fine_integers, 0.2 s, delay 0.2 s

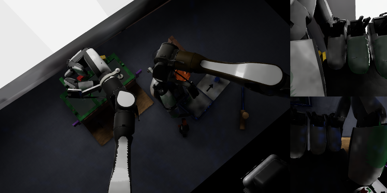R 369 -26 67, -78 56 -30, -28 12 95, 7, tips 30 89 67, 32 56 71, 19 75 5, 35 73 -7, 50 72 -24. L 661 176 154, 36 55 -75, 87 -49 6, 0, tips 39 -91 63, 36 -65 64, 19 -76 8, 34 -74 -5, 46 -74 -24. Camera 274 178 1218, 17 -14 -97, -62 -78 0
36918,-2617,6743,10588,-19135,-14553,721,2963,8889,6692,3157,5575,7093,1931,7542,500,3528,7298,-720,4973,7215,-2411,66144,17640,15428,-22972,-13797,-9089,0,3857,-9080,6304,3564,-6454,6440,1918,-7595,811,3403,-7352,-540,4576,-7368,-2413

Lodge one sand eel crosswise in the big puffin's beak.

35914,-2253,6106,10592,-19040,-14572,0,2964,8939,6707,3157,5565,7097,1931,7542,500,3528,7298,-721,4975,7216,-2408,66157,17612,15445,-22978,-13800,-9090,0,3870,-9074,6292,3565,-6449,6442,1918,-7595,811,3403,-7352,-540,4576,-7368,-2413
